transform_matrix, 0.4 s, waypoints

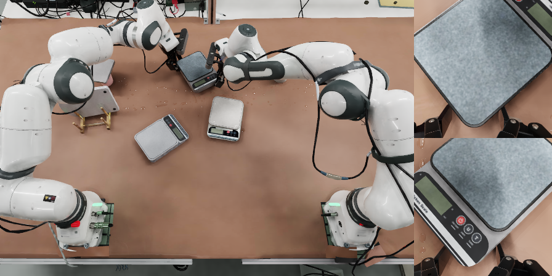R 612 -18 8, 6 29 -96, 98 -20 0, 65. L 693 171 19, -5 -26 -96, -98 18 0, 65. Camera -90 33 1036, 36 0 -93, 0 -100 0
right matrix: 0.193 0.980 0.056 0.612 0.936 -0.200 0.290 -0.018 0.295 -0.004 -0.956 0.008; gripper: 0.065
left matrix: -0.169 -0.984 -0.048 0.693 -0.948 0.175 -0.265 0.171 0.269 0.001 -0.963 0.019; gripper: 0.065

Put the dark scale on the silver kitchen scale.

right matrix: 0.187 0.978 0.092 0.620 0.917 -0.207 0.342 0.008 0.353 0.020 -0.935 0.049
left matrix: -0.185 -0.980 -0.077 0.678 -0.933 0.199 -0.300 0.138 0.309 0.016 -0.951 0.046
